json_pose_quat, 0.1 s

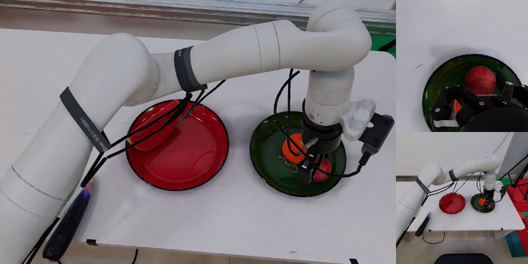R 615 -199 33, -1 -21 -98, -100 2 0, 72. Camera 178 -181 801, 41 29 -87, 58 -82 0
{"arm": {"position": [0.615, -0.199, 0.033], "rotation": [0.075, 0.696, -0.711, 0.072], "gripper": 0.072}}

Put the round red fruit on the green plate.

{"arm": {"position": [0.615, -0.199, 0.031], "rotation": [0.075, 0.695, -0.711, 0.073], "gripper": 0.075}}
